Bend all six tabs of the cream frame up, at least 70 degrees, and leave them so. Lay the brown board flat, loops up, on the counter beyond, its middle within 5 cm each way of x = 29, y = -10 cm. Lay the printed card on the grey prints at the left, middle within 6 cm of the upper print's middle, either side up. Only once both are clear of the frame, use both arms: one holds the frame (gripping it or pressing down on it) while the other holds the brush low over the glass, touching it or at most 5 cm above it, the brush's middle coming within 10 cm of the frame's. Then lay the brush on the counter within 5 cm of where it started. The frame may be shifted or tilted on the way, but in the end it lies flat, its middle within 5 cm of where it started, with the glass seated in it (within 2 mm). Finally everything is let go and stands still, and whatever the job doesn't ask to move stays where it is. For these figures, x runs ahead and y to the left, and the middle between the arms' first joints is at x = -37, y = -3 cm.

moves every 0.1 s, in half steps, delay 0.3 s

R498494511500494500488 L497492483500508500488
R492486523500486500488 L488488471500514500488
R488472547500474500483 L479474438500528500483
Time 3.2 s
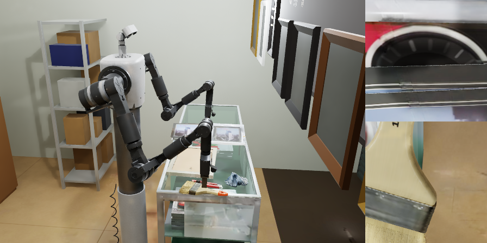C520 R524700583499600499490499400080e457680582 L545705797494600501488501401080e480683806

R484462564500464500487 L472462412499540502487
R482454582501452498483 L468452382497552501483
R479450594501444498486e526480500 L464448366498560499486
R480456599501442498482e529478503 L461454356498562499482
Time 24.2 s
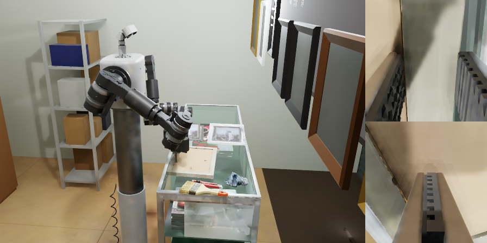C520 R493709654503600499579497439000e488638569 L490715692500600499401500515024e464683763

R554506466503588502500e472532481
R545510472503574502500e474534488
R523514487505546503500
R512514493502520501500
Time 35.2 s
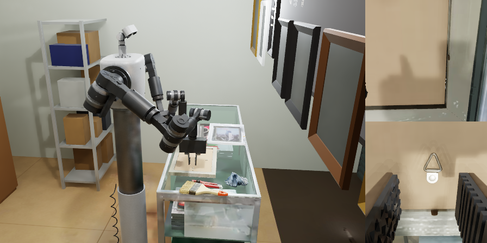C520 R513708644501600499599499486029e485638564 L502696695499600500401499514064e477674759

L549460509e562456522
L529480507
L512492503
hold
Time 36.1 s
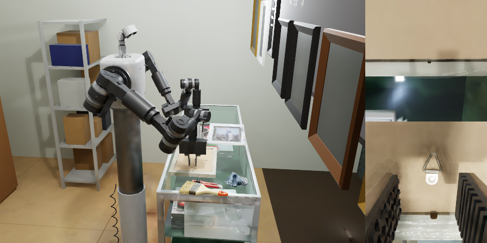C520 R513709644501600499599499487029e485639564 L520681699500600501401500513070e495661762

R437486552502498501508 L549562499500500500473e531490540
R420488567502496501506 L564578504502498501466
R407492575 L570586503502498504475
R418500566 L560582504502498504491
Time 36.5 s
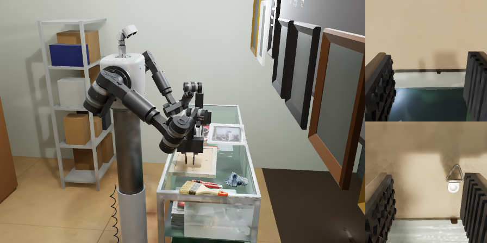C520 R507707648501600500599499486035e485640566 L525688697499600499401499513030e497661765

R435506555502494501500 L551572503
R462510532 L532554502
R482510517 L519538503
R494512506 L509522501e507494507
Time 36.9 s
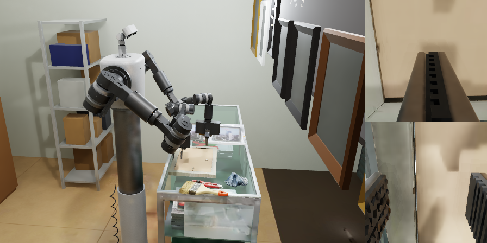C520 R492706660501600500599499487039e487644575 L536703697497600499401497512000e500659769

R496514502 L502512501e509494508
R498508499 L503504502
hold
hold
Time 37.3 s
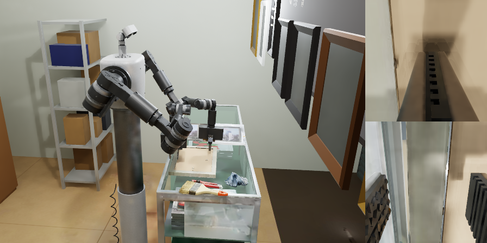C520 R487709664500600500599500489039e486647579 L541712697496600499401497512000e501659770

hold
R499512502 L498500499
R499522502497502501500 L498500499502502501500
R497524501
R499518502
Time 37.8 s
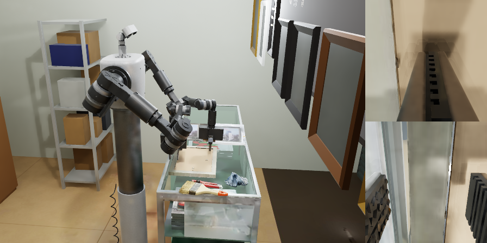C520 R487709664500600500599500489039e486647579 L541712697497600500401497512000e502658771

R500514500
R500510500
R500506500500500500461e507490497 L501506498
R500502500500500500461e507486497 L503514499
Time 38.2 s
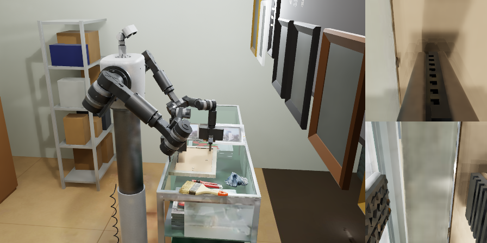C520 R487714664500600499599500488039e485649580 L541712698496600500401496512000e502658771

R501502498500498500476 L502514501
R500500500500498500477 L502512501
R498500499500500500477 L504508501
R500500500500500500477 L506504499
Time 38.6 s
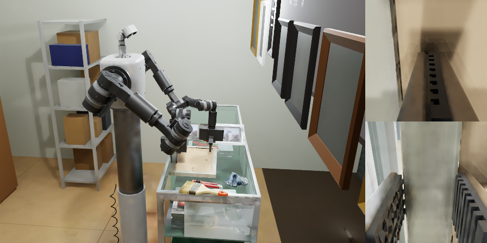C520 R487715664500600499599500487024e486648580 L542714697496600500401496512000e502658770

Re508488498 L508500498
Re508486498 L510500499
L510500499
L512500501
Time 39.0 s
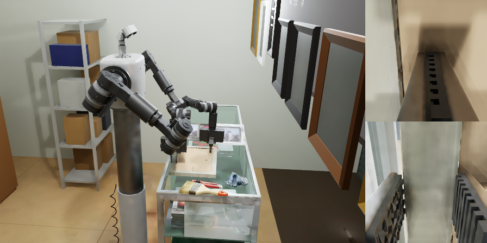C520 R487715664500600499599500487025e486648579 L542715697496600500401496512000e502658770

L513500499
L513500499
L510498499
Re508486498 L512498501
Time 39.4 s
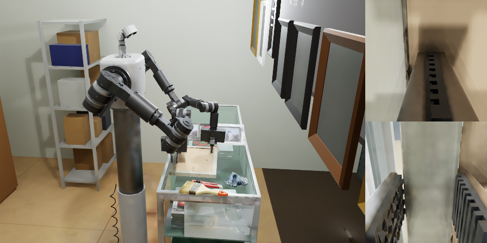C520 R487715664501600499599499487024e487646579 L544715697496600500401496513000e503657769

Re508484498 L510496499
L510494499
L509494501
L509492501
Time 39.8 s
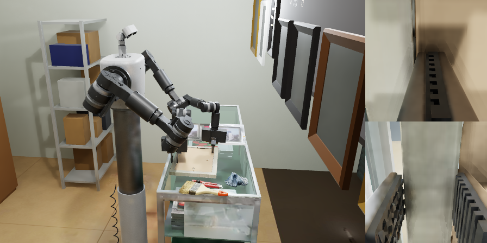C520 R488715665501600500599499486024e488645579 L546715696495600500401495513000e503655768

L510490499
L510490499
R496502499 L509490501
R497502498e508486498 L509490501
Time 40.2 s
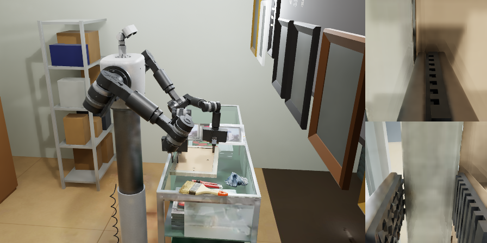C520 R489715665502600500599498486025e488644579 L547714696495600500401495513000e504654768

R497498498500498500514e510482499 L509488501
R498494496 L507486500
R494494498 L503474502501500498514
R500492500500500500492 L496464502501500498511e513488509
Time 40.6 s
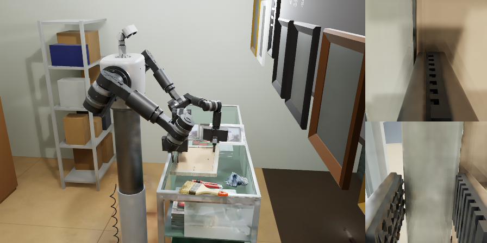C520 R489715665502600500599498486027e489643579 L547713696495600500401495514000e505653767

R502488501500500500504 L474444502498500499528e509496516
R502482501500502500506 L455426506499500497523
R503480499500502500491 L429422506499500497535
R507478497500502500488 L411426508499502497525
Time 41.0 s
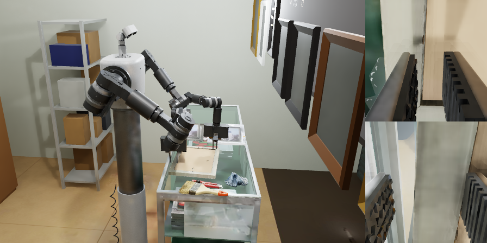C520 R487714664500600499599499488037e489642579 L548706696496600500401496512019e506651768

R535476476500502500494e508466474 L409432507498502496520
R563474455e505456453 L412436506498502496510
R600482425 L436454503
R621492408 L458470498
